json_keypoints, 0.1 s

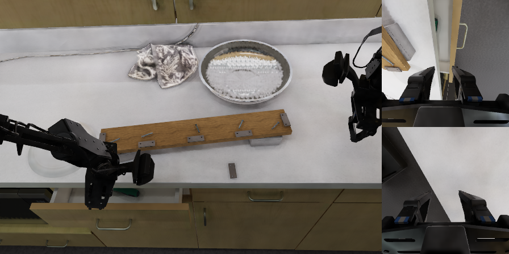R 375 -438 135, -1 0 -100, 87 -49 -1, 62. L 356 203 63, 20 24 -95, -97 17 -17, 39. Camera -6 -18 715, 61 -3 -79, -13 -99 -6
{"right": {"points": [375.5, -438.0, 254.9, 338.7, -418.0, 135.2, 410.5, -457.9, 134.6]}, "left": {"points": [331.6, 174.1, 177.2, 327.3, 207.8, 58.3, 384.7, 197.7, 68.1]}}

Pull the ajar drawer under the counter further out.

{"right": {"points": [375.6, -438.1, 254.8, 338.2, -417.8, 135.2, 411.1, -458.1, 134.5]}, "left": {"points": [321.5, 184.9, 130.7, 310.8, 222.6, 13.4, 369.5, 211.5, 19.9]}}
